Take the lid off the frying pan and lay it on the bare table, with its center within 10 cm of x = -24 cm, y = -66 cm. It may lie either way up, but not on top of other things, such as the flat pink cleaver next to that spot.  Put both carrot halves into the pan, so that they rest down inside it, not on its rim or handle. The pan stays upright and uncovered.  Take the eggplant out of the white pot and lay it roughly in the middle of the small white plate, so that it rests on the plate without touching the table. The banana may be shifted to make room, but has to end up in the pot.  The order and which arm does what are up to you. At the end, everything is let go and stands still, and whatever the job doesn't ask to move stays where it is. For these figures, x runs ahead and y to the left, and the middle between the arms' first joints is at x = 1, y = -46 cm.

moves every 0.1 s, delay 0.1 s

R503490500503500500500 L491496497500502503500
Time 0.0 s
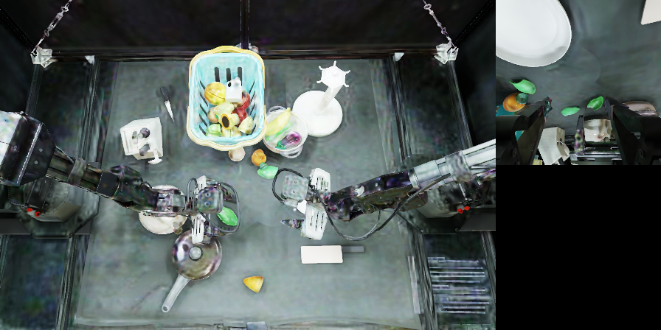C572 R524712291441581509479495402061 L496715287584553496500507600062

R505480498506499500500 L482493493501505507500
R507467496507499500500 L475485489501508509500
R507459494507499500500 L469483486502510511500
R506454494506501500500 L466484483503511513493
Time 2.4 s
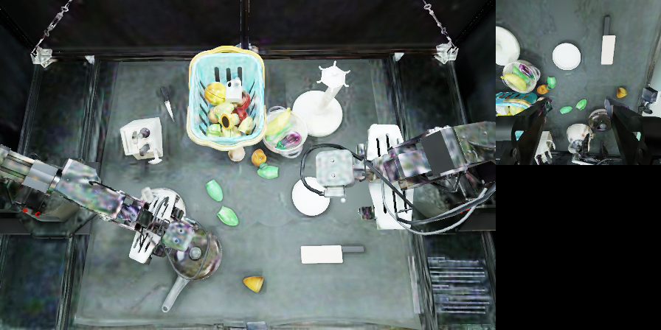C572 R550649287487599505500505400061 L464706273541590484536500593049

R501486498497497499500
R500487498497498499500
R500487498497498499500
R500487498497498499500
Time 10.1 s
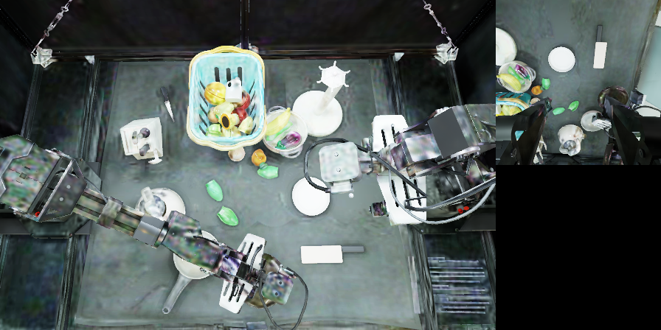C572 R551643286491600499505500400061 L511708250541589483537500593026

L533503493
L525502497
L527503497
L532505494
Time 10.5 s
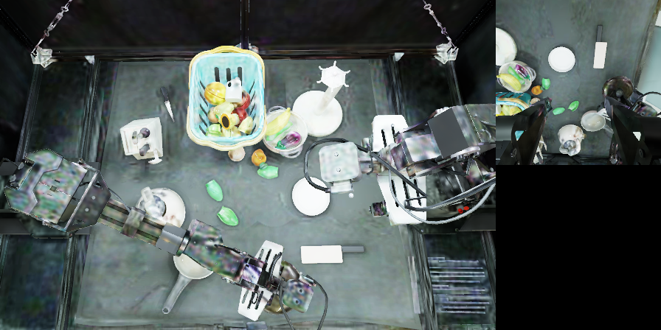C572 R551643286491600500505500400061 L520710246541590483537500593026

L525504496
L525506497
L527508496
L524507498
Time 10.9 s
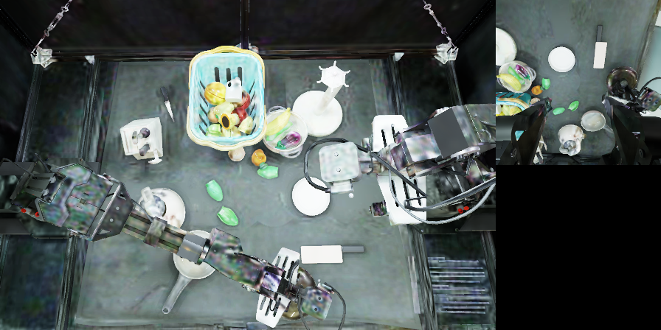C572 R551643286491600500505500400061 L528712244541590483537500593025

L520508500
L516508501
L513509501
L511507502
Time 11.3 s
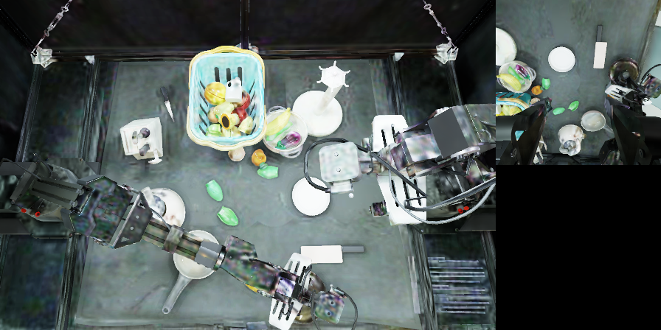C572 R551643286491600500505500400061 L535718241541590484537500593025

L509502503
L507501505
L505501505
L505503506
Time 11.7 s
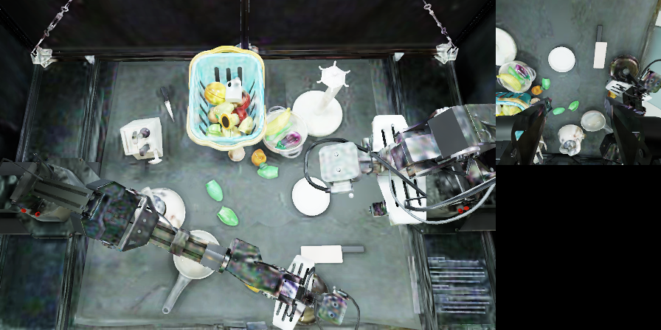C572 R551643286491600500505500400061 L536721241541590484537500593025

L506502505
L505504504
L505500505
L504499505
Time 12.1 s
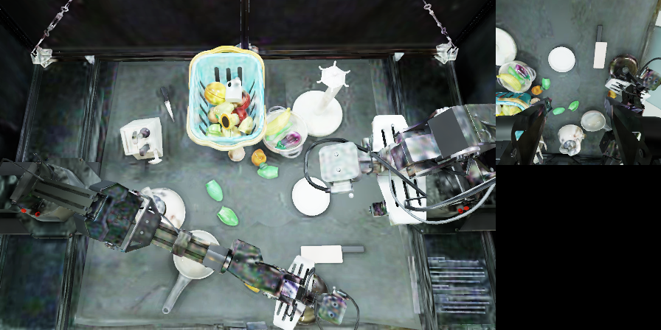C572 R551643286491600500505500400061 L537723240541590483537500593025

L504499506
L502500506
L502500506
L503498507
L502498505
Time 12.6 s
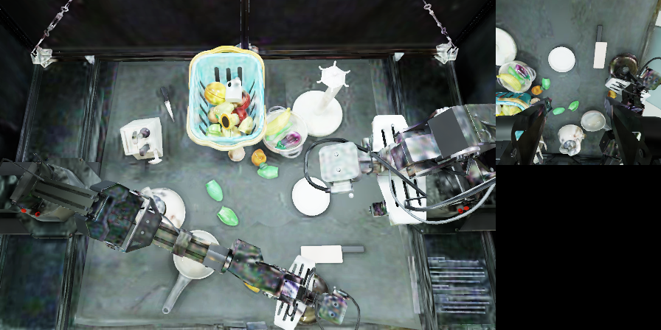C572 R551643286491600500505500400061 L538723241541589483537500593025

L502499505
L501499503
hold
L499499498
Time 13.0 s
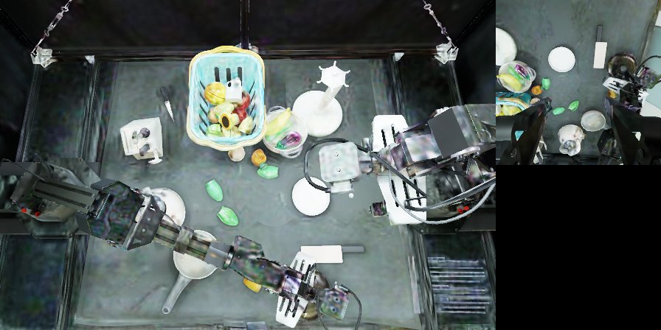C572 R551643286491600500505500400061 L538723243542589484535500594025

L499499497
L499499497
L499499498
L499499498
L499499498
L499499498
L499499498
L499499498
hold
L499499499500499501516
L500499499500499500516
L500499499500500500513
hold
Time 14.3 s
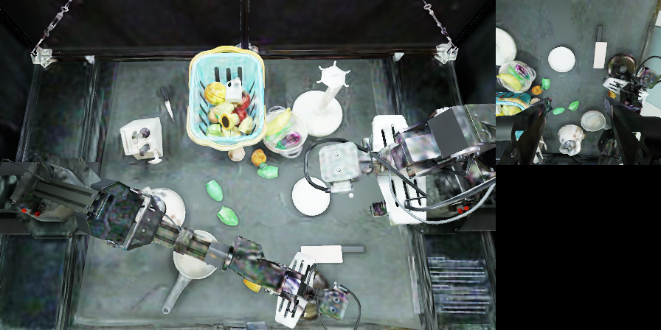C572 R551643286491600500505500400061 L538724242541590484535500594039

hold
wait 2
L501488500
L501478500
L495467499500499500500
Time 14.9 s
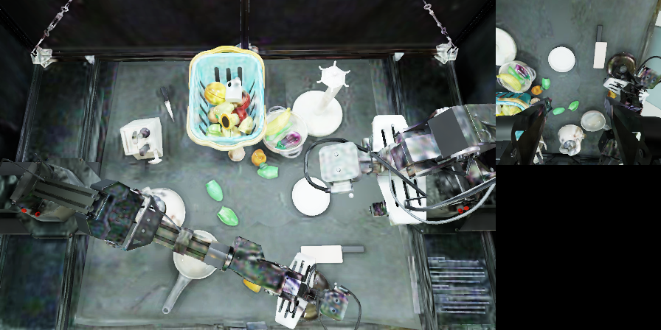C572 R551643286491600499505500400061 L538723242540590484535500594040

L491456498
L483463496500496499512
L477478495501495501512
L476492494502495501507
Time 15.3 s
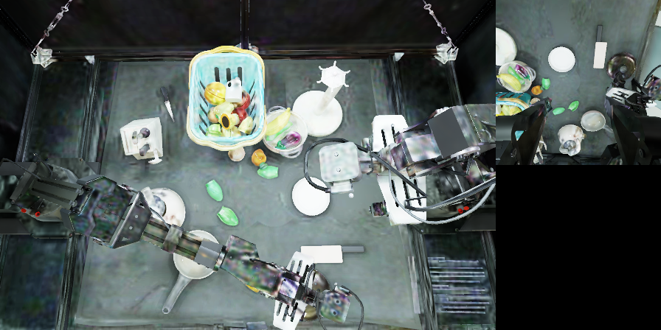C572 R551643286491600499505500400061 L534712242541590486532501595048

L480496496501496501500
L485496498501497501507
L488496499501497500507
L489497501
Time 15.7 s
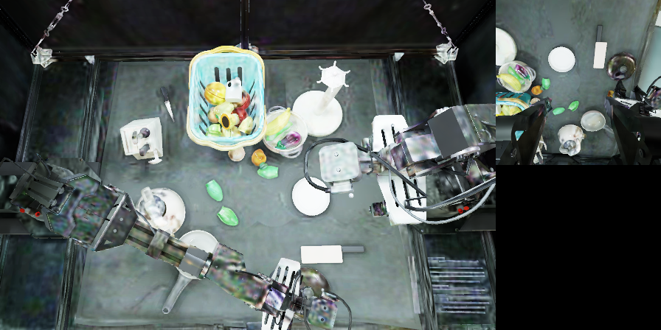C572 R551643286491600499505500400061 L528711239540591489527500596056

L490497499500498500500
L490497499
L490498499501498501500
L491498500
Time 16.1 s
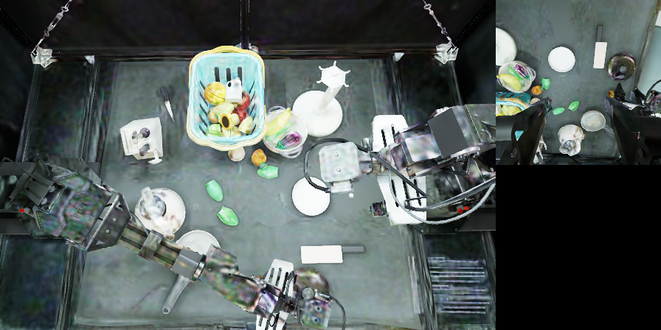C572 R551643286491600499505500400061 L525711239540591490525500597058

L494498500
L496498501
L498498502
L498498502
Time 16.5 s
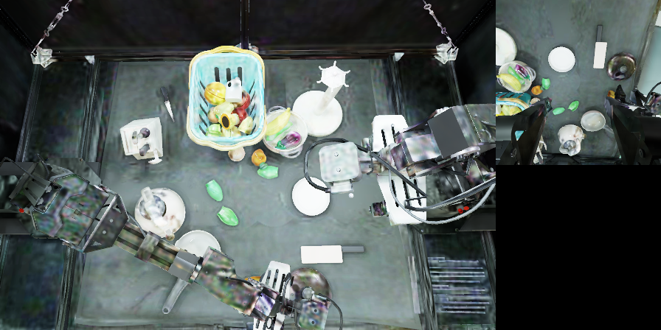C572 R551643286491600499505500400061 L524711238540591491524499597058

L498498503
L498498501
hold
hold
hold
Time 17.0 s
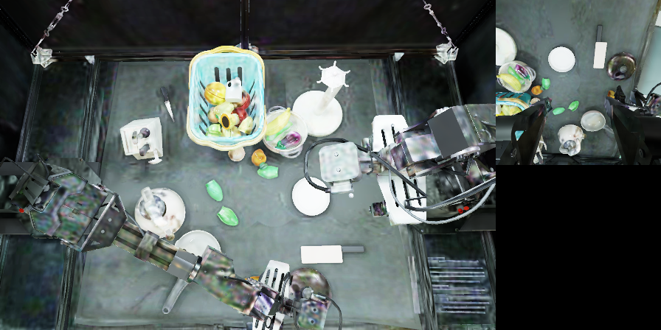C572 R551643286491600499505500400061 L523710239540591491524499597058

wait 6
L492504505
L483508511
L476509515
L471511518
L472514519
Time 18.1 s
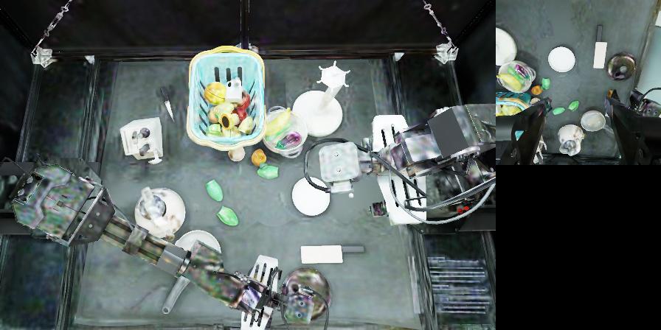C572 R551643286491600499505500400061 L516713242539591491524499597058

L476515517
L482513513
L491515509
L498517506
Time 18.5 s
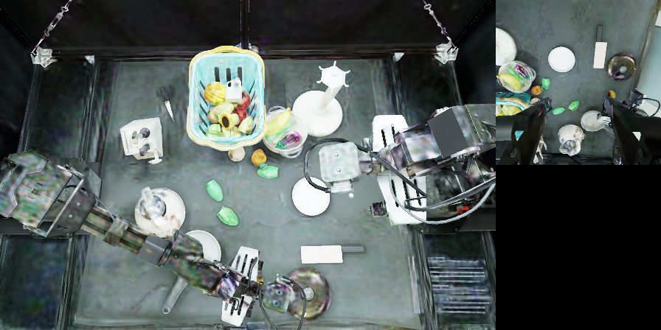C572 R551643286491600499505500400061 L508716246540591491525499597058

L500518504
L501518505
L501520505
L502520505
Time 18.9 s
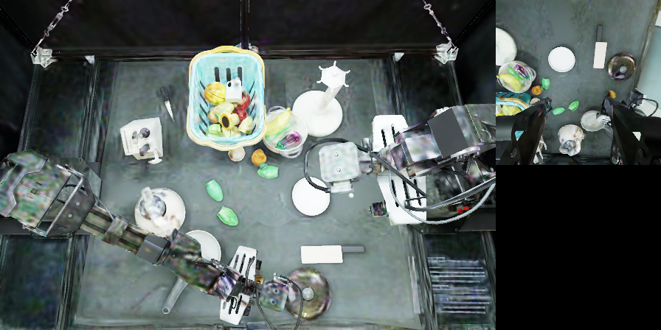C572 R551643286491600499505500400061 L508718246542590490525500597058

L502521505
L503521505
L504519504
L504516505
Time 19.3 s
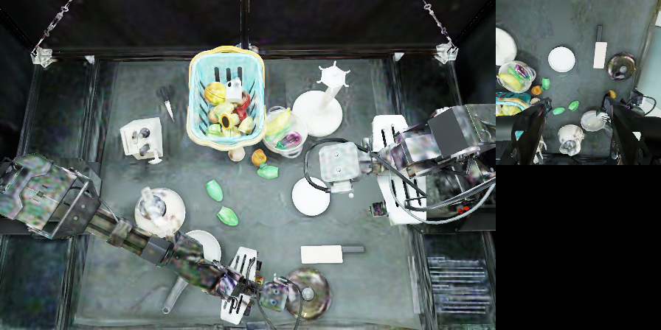C572 R551643286491600499505500400061 L508721246541591490525499597058

L504512505
L504510505
L504509505
L504509505
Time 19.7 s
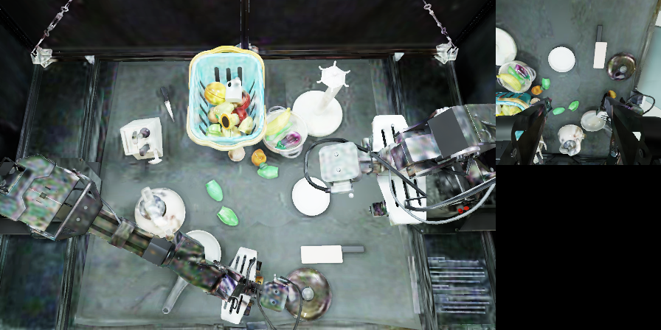C572 R551643286491600499505500400061 L508723246540591490525499597058

L503507504
L502504502
L501501501
L501501500
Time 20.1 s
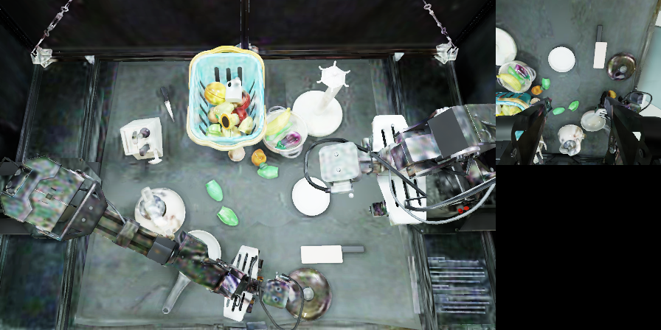C572 R551643286491600499505500400061 L509725247540591491524499597058

hold
hold
hold
hold
L499500500500500500460
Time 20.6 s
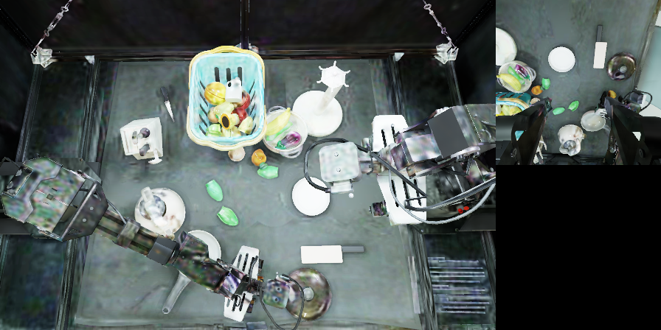C572 R551643286491600499505500400061 L509725247540591491524499597058

L499500500500500500460
L500500501500500500460
L499500501500500500466
L499500500500500500466
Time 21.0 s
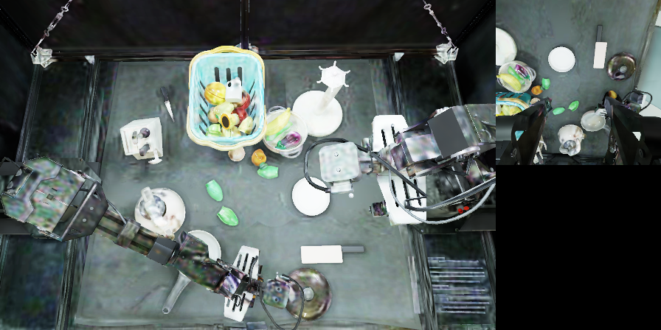C572 R551643286491600499505500400061 L509725247540591491525499597035

L500500501500500500466
L499490500
L500479501
L499468500
L502458498
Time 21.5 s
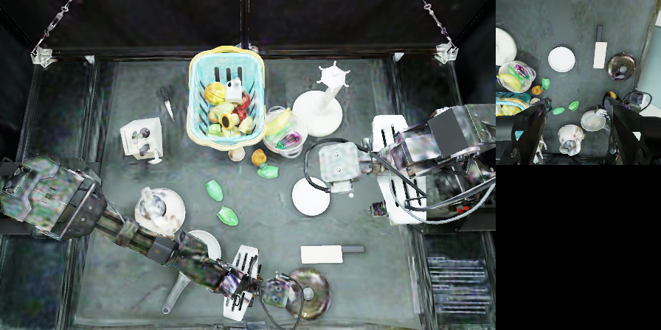C572 R551643286491600499505500400061 L508723247538592492524499597035

L503468498
L503480498
L502489498
L501491498
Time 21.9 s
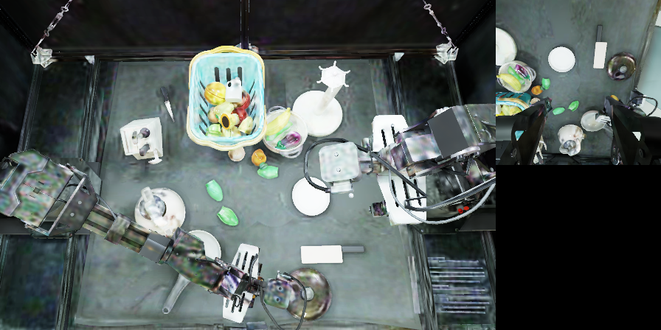C572 R551643286491600499505500400061 L508716247539592492524499597035

L502490498
L502489498
L502492498
L501495498
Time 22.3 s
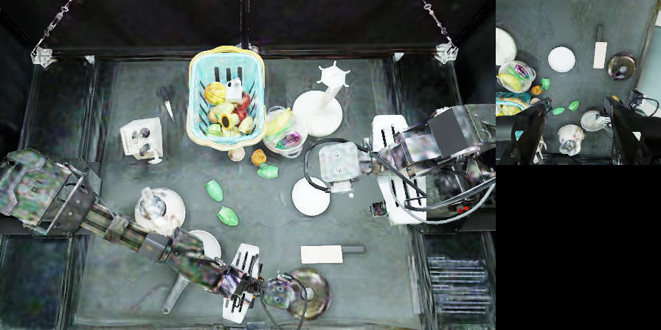C572 R551643286491600499505500400061 L509715247539591491524499597035

hold
hold
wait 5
L491499505501502501490
L481499510502505503490
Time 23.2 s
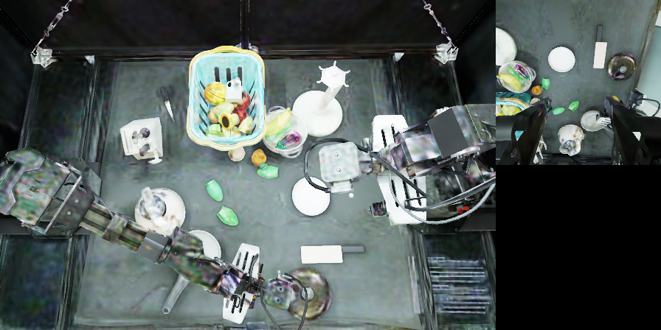C572 R551643286491600499505500400061 L509714247540591491525499597035

L470501517503507505490
L464503522504507506490
L461504524504508507490
L460504525504508507490
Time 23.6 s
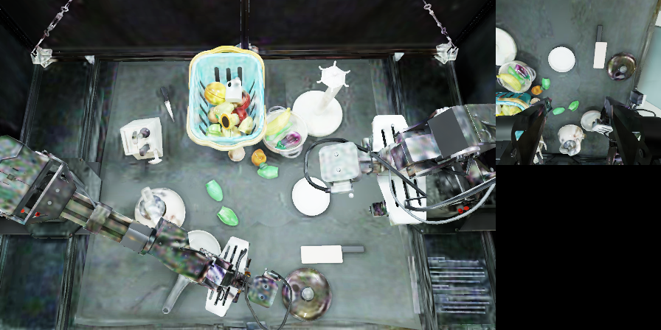C572 R551643286491600499505500400061 L499711251536593490534497594035

L460504524504508507490
L459505524505508508490
L459506524505508508490
L459506524505508508490
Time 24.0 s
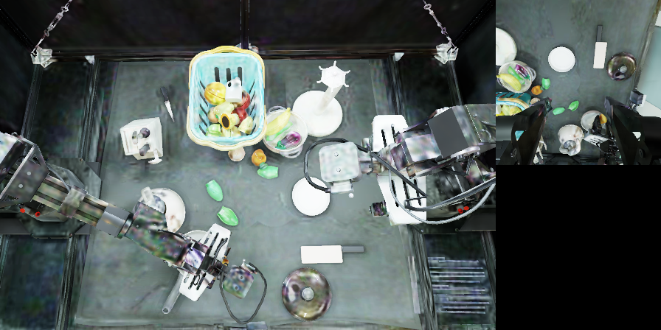C572 R551643286491600499505500400061 L486710258529595491546495589035

L461513523504507508490
L467518520504507507490
L475519515503504506490
L484521510502501504490
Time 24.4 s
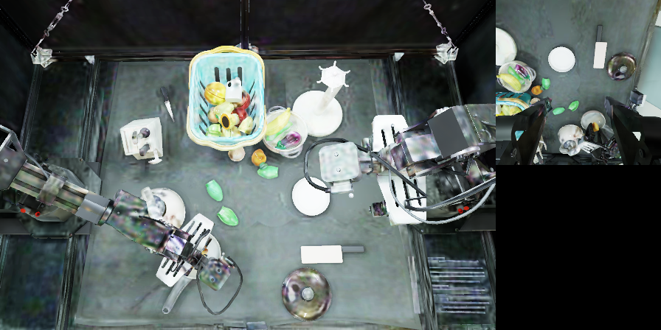C572 R551643286491600499505500400061 L476711263522597492554495584035

L489523507501500504490
L492524506501500503490
L491524506502499504490
L492524506502499504490
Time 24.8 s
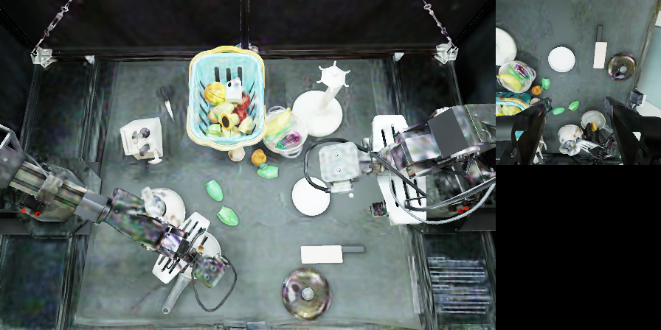C572 R551643286491600499505500400061 L473714265522597491556495583035

L492523505502499504490
L493523505501499504490
L493522505501499504490
L493523505502499504490
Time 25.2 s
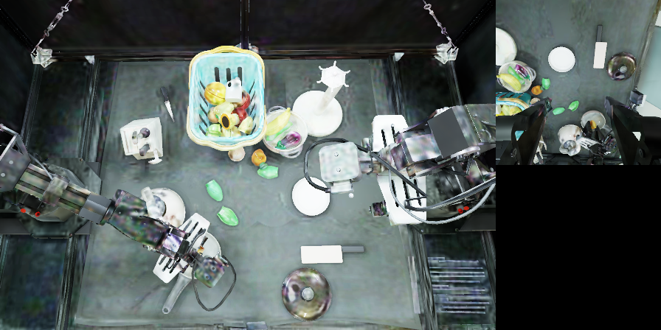C572 R551643286491600499505500400061 L473718265522597492556495582035

L493520505502499504490
L492517505501499504490
L492514505501499504490
L493514505502499504490
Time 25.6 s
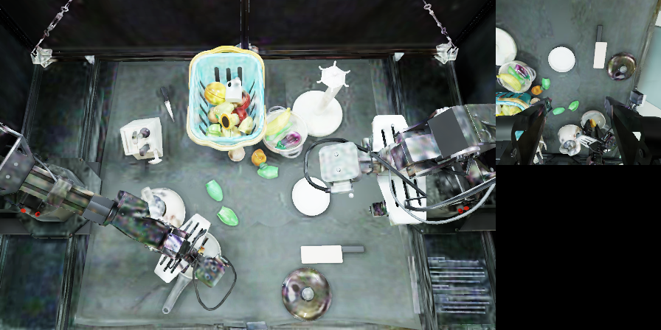C572 R551643286491600499505500400061 L473719265522597492556495582035

L493513505502499504490
L492514505502499504490
L495510504501499503490
L497507503
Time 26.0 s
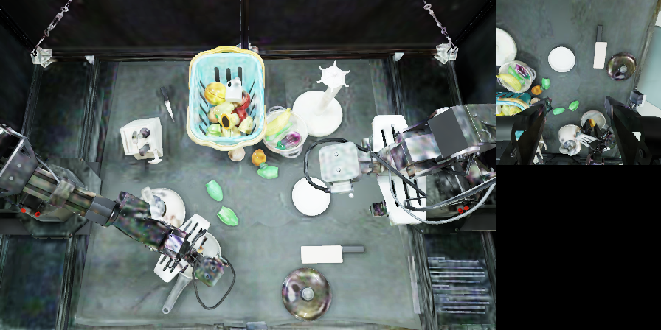C572 R551643286491600499505500400061 L472722266519598492557495582035

L499503501
hold
hold
hold
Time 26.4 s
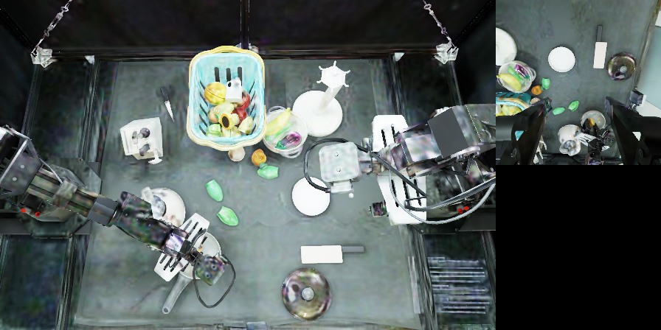C572 R551643286491600499505500400061 L471723266518598493556495583035

L499500500500500500514
L499500500500500500511
L500499499500500500509
hold
hold
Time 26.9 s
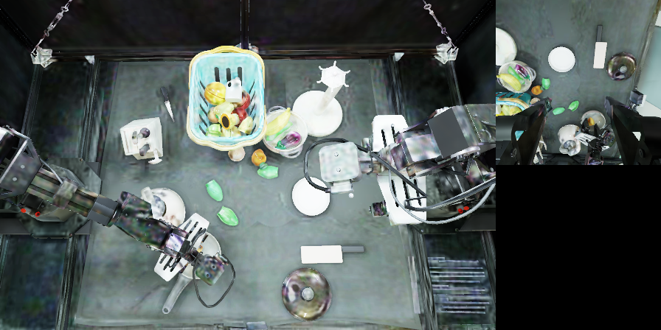C572 R551643286491600499505500400061 L471723266518598493556496583045

hold
L500488500
L500477500
L506464504501501500500
L512458508501502499500
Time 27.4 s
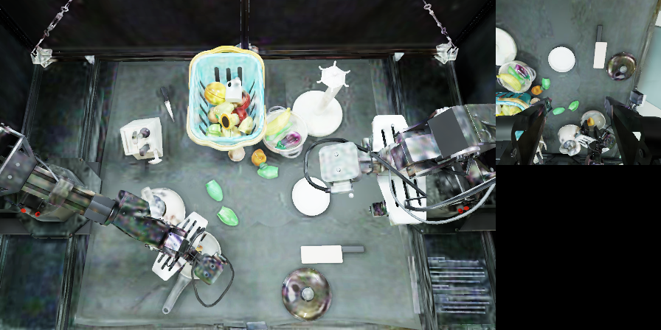C572 R551643286491600499505500400061 L470720267516598494556496583045

L520469519505506503500
L526481528509510505500
L520491522508507504500
L520497523508507505500
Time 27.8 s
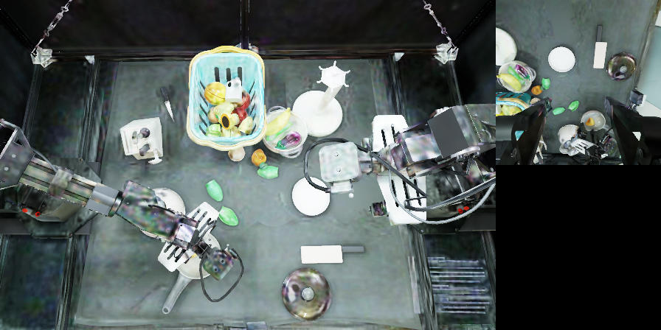C572 R551643286491600499505500400061 L475711273511599499562493578045

L524500526509509506500
L520499521507507504500
L521499525507507504500
L524499528509510506500
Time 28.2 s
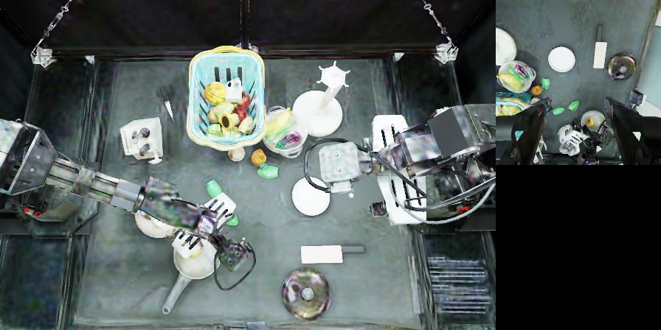C572 R551643286491600499505500400061 L481711281504600508569491572045

L520499522507507504500
L521498524508506504500
L524498527509509505500
L519498522507507504500
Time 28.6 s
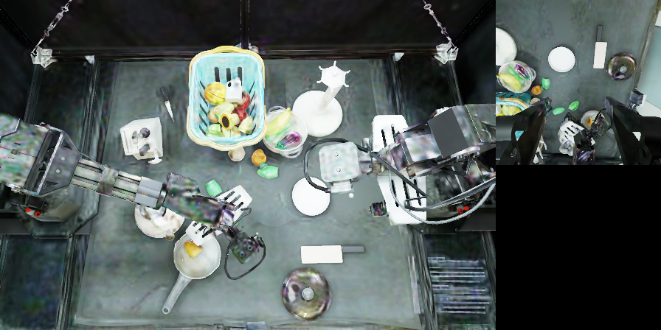C572 R551643286491600499505500400061 L488712289498599517577490563045

L520498525508507505500
L524498529509509506500
L519497522507507504500
L520497525508507504500
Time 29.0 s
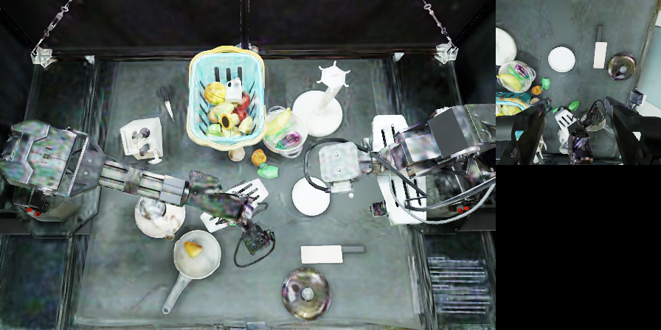C572 R551643286491600499505500400061 L494713297493596527583491555045

L524497528509509505500
L520497522507507504500
L518496523506506504505
L518495521506506503505
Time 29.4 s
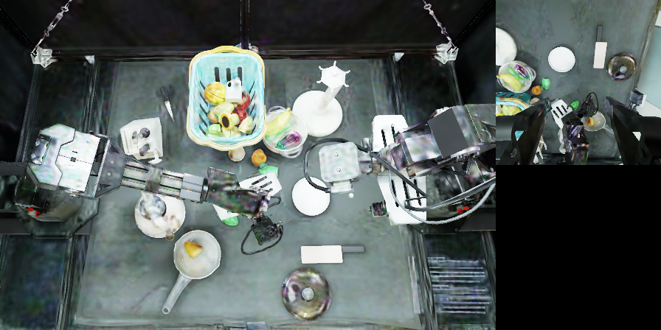C572 R551643286491600499505500400061 L500714305489593536588493546046

L517496520507506503500
L514495518506505502500
L512495515505504502500
L510494513504503502500
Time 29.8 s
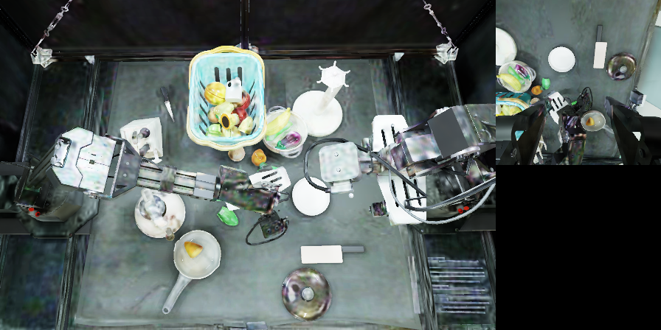C572 R551643286491600499505500400061 L504715311487590543592494540050

L510494512503503501500
L509494511503503501500
L508494510503502501500
L508494510502502500500
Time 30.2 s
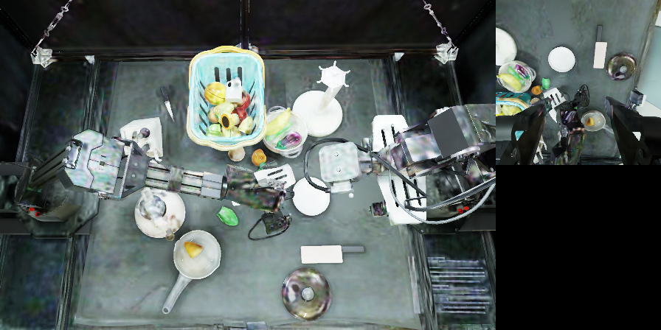C572 R551643286491600499505500400061 L506715314486588546593496537050

L507493509502502500500
L506493508
L504493505
L503493503
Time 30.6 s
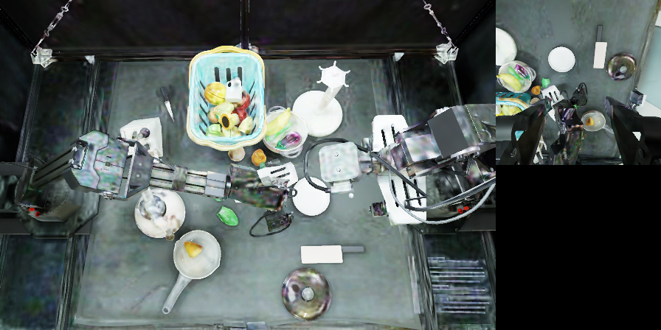C572 R551643286491600499505500400061 L508715316486587548594496535050

L503492504
L503493503
L502494503
L501496502
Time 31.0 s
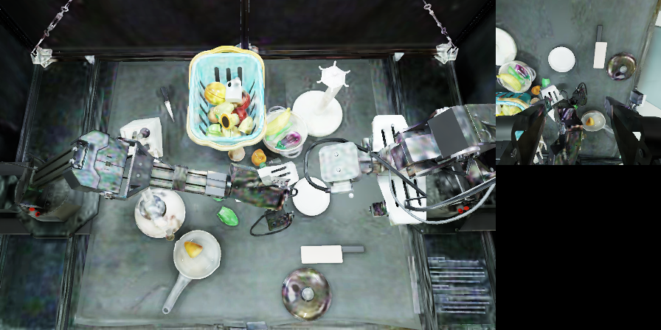C572 R551643286491600499505500400061 L508714316486586548594496535050

L501496501
L501496500
L501496500
L501497500
L501497500
L500498500
hold
L500498500
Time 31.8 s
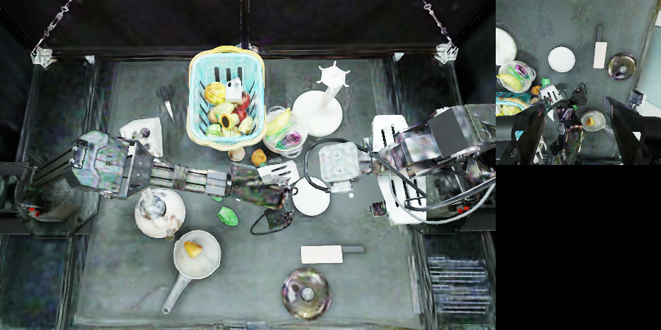C572 R551643286491600499505500400061 L509714317486586548594496535050

hold
hold
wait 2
L502505507
L504509514501500500500
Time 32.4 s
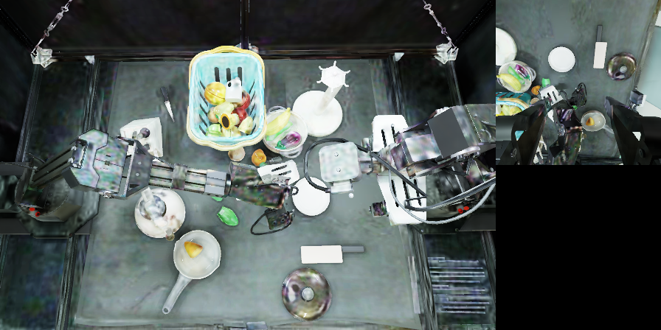C572 R551643286491600499505500400061 L509713317486586548594495535050

L505514519502500499500
L504519520
L502520514
L499522510
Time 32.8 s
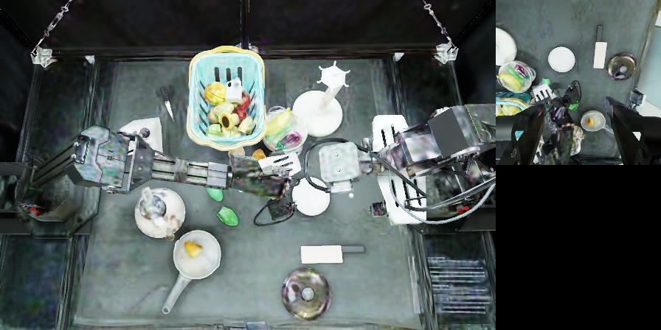C572 R551643286491600499505500400061 L511715323489586550593492535050

L497523507
L496523505501500503500
L496520504
L496520504
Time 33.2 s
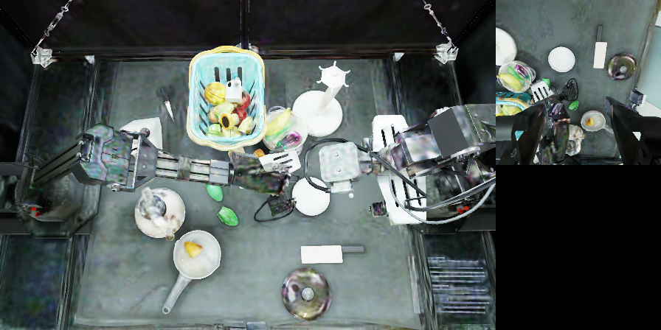C572 R551643286491600499505500400061 L511718325489586550594492534050

L496519504
L495519504
L495519504
L495517504
